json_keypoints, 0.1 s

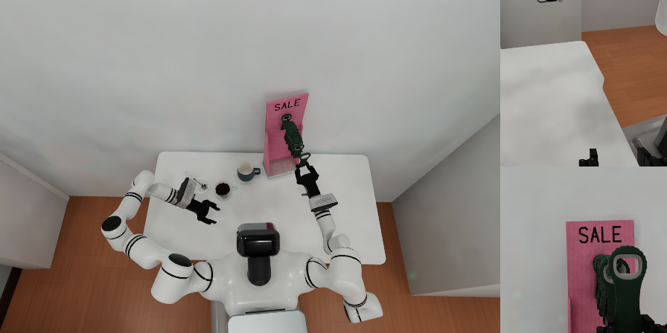R 421 -197 360, 97 24 0, 24 -97 0, 35. L 273 170 236, -19 -73 -66, -97 26 -1, 50. Camera -107 21 1411, 46 0 -89, -3 -100 -1
{"right": {"points": [304.7, -225.8, 359.9, 414.7, -170.5, 359.9, 427.8, -224.0, 359.6]}, "left": {"points": [295.8, 257.7, 314.7, 239.1, 179.3, 235.6, 306.3, 161.2, 236.0]}}

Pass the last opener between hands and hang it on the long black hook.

{"right": {"points": [304.7, -225.9, 359.7, 418.8, -187.5, 359.8, 423.6, -206.9, 359.7]}, "left": {"points": [295.1, 260.3, 314.1, 238.2, 182.2, 234.9, 306.0, 164.2, 234.9]}}
